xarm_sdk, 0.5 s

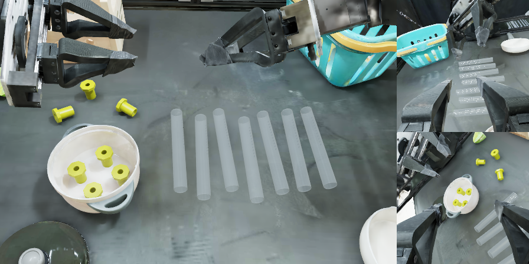R 38 -28 180, 9 91 -41, 74 -33 -58, 65. L 36 75 194, 16 -97 -19, -98 -12 -17, 32. Camera -266 1 426, 62 -2 -78, 0 -100 2
right.set_servo_cartesian([37.9, -28.0, 180.2, -125.2, -44.5, 20.9])
right.set_gripper_position(850)
left.set_servo_cartesian([35.7, 74.8, 194.0, -139.7, -75.2, -122.2])
left.set_gripper_position(415)

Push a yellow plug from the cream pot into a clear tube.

left.set_servo_cartesian([3.3, 116.6, 153.4, -176.5, -58.7, -94.2])
left.set_gripper_position(405)
